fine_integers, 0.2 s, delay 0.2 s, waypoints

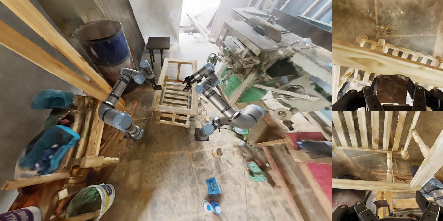R 362 -166 657, -1 61 -79, -100 0 1, 87. L 406 128 597, 6 -20 -98, 99 16 3, 62. Camera -329 -19 1390, 49 2 -87, 3 -100 -1
36183,-16566,65729,-18445,18517,6324,8708,40642,12795,59731,19169,22485,-1675,6154

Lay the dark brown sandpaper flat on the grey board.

36174,-16561,65773,-18421,18521,6286,8757,39796,9236,59914,19410,22284,-1835,5196
